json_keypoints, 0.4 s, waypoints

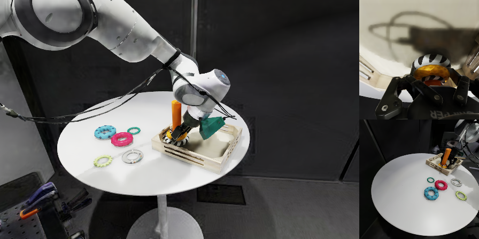R 695 47 35, -6 50 -87, -99 -11 0, 85. Camera 189 -478 520, 61 63 -48, 72 -69 0
{"arm": {"points": [701.8, -12.6, 138.9, 746.9, 52.9, 34.9, 642.7, 41.1, 35.2]}}

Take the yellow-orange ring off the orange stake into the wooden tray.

{"arm": {"points": [699.8, -16.4, 154.8, 724.5, 46.3, 50.5, 660.5, 39.1, 50.8]}}
